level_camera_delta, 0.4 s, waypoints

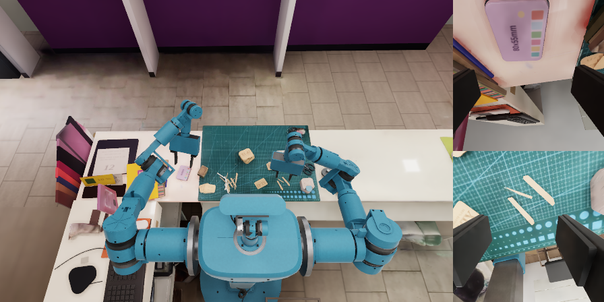R 243 1196 535, 0 99 -10, 96 -3 -28, 53. L -244 1198 612, -14 82 -55, 97 0 -25, 72. Camera 1284, -2 87 49, 100 3 0

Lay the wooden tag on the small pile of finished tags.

R444537500506551496501 L500500500500500500501
